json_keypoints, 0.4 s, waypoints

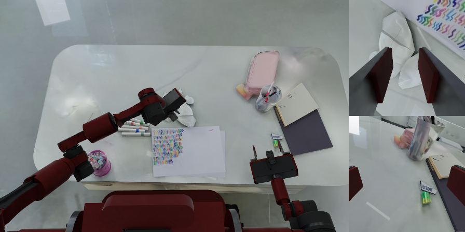R 394 -417 102, 93 2 -36, 12 -95 28, 92. L 540 -48 108, 19 -32 -93, -51 77 -38, 27. Camera -40 -41 1319, 43 -1 -90, -1 -100 0
{"right": {"points": [282.4, -418.8, 145.5, 387.5, -363.5, 87.0, 401.4, -469.8, 117.9]}, "left": {"points": [516.6, -9.3, 219.3, 527.9, -29.6, 99.2, 552.0, -66.3, 117.0]}}

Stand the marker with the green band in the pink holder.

{"right": {"points": [282.4, -418.8, 145.3, 387.5, -363.5, 87.0, 401.3, -469.8, 117.9]}, "left": {"points": [546.8, 74.2, 177.4, 528.3, 80.4, 56.8, 570.6, 61.4, 58.2]}}
